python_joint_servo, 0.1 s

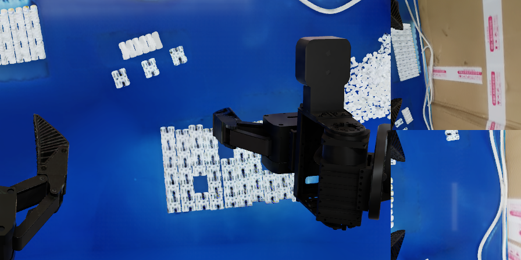R joints -2 -33 58 -103 -71 17 -60, 266 -103 0, 42 -2 -91, -5 -100 0, 95. L joints 58 9 5 -144 5 27 -5, 274 226 200, 81 -13 -58, -16 -99 -1, 95. Camera 158 180 847, 10 -22 -97, -14 -97 21
right.servo_j([-0.039, -0.573, 1.008, -1.791, -1.244, 0.298, -1.053])
right.gripper.move(0.095)
left.servo_j([1.012, 0.157, 0.093, -2.520, 0.094, 0.464, -0.086])
left.gripper.move(0.095)

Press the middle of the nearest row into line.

right.servo_j([-0.017, -0.606, 1.005, -1.904, -1.268, 0.313, -1.131])
right.gripper.move(0.055)
